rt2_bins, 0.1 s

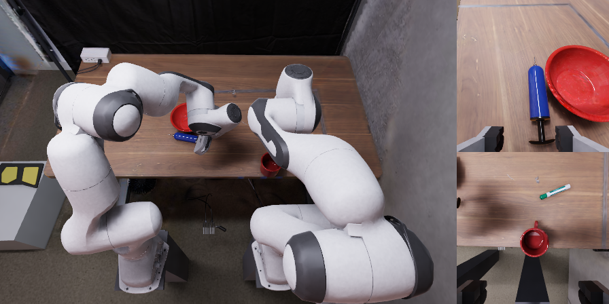R 323 -243 309, -2 -2 -100, 1 -100 1, 78. L 436 46 110, 22 47 -85, 96 -27 9, 45. Camera -179 -43 1112, 47 -2 -88, -2 -100 2

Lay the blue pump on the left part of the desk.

0 128 128 128 128 128 128 0 131 129 119 128 128 129 106
